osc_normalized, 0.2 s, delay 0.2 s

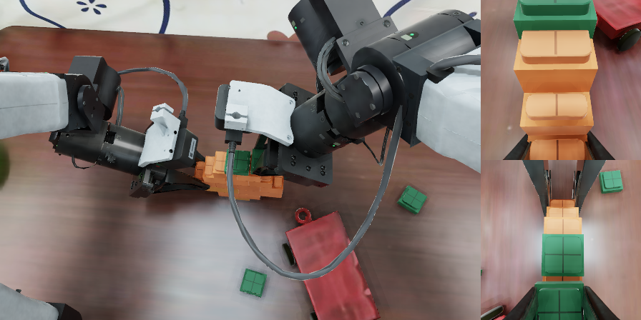R 237 0 134, 0 53 -85, 100 -2 -1, 30. L 243 87 55, -6 -84 -54, -100 5 2, 30. Camera 54 4 566, 39 5 -92, 6 -100 -3

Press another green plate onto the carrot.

[0.000, 0.000, 0.000, 0.000, 0.000, 0.000, 1.00, 0.000, 0.000, 0.000, 0.000, 0.000, 0.000, 1.00]
